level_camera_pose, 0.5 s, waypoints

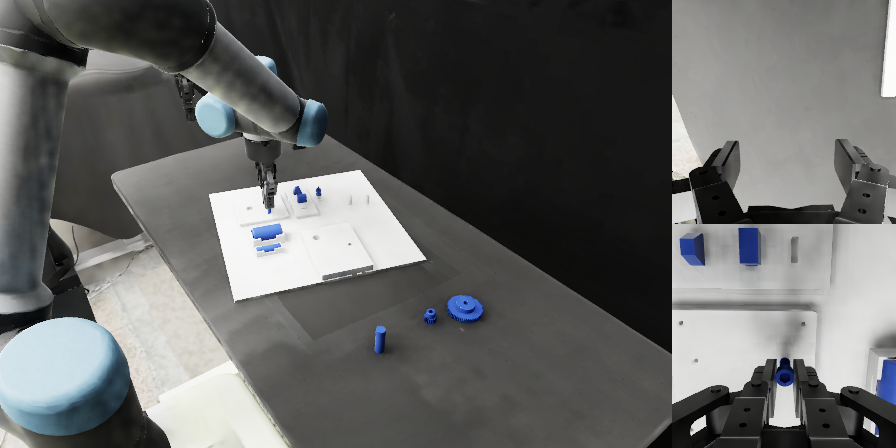R -148 606 961, 0 100 0, 31 0 -95, 11. L -350 491 1168, 1 100 0, 31 0 -95, 60. Camera 660, 0 57 82, 100 0 0
R463652490500600500531500405011 L413623542501600500531500405060

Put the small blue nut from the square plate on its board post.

R463653490500600500531500405000 L412623542500600500531500405060
